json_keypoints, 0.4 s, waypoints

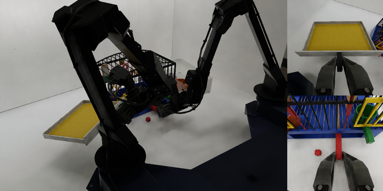R 291 -55 24, 75 2 -67, 3 -100 -1, 15. L 169 222 169, 62 39 -68, 54 -84 0, 12. Camera -485 553 668, 72 -48 -50, -56 -83 0
{"right": {"points": [201.9, -57.8, 103.9, 290.9, -37.2, 24.0, 291.8, -72.5, 23.7]}, "left": {"points": [94.4, 175.4, 250.7, 177.5, 208.9, 169.2, 160.4, 235.8, 169.1]}}

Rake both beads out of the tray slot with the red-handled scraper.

{"right": {"points": [201.9, -76.7, 105.3, 291.0, -62.7, 25.6, 292.0, -82.6, 25.7]}, "left": {"points": [94.5, 175.6, 250.8, 174.2, 214.1, 169.2, 163.5, 230.9, 169.1]}}
